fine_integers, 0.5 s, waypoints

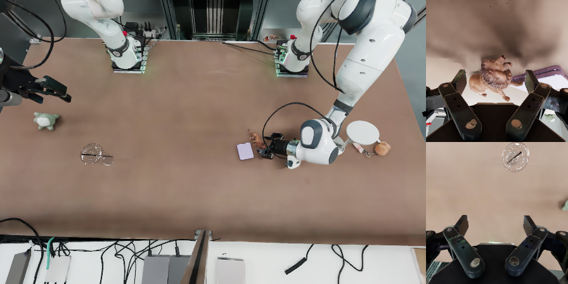R 541 -474 437, -6 4 -100, 5 -100 -4, 85. L 540 282 22, -35 -56 -75, 86 -52 -2, 77. Camera 838 24 933, -32 0 -95, -2 100 1
54083,-47422,43679,-31002,-724,925,8460,54048,28191,2168,23155,13188,-8894,7673

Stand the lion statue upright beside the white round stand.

54084,-47419,43683,-31002,-725,924,8460,54114,28479,1643,23424,13020,-8558,3611
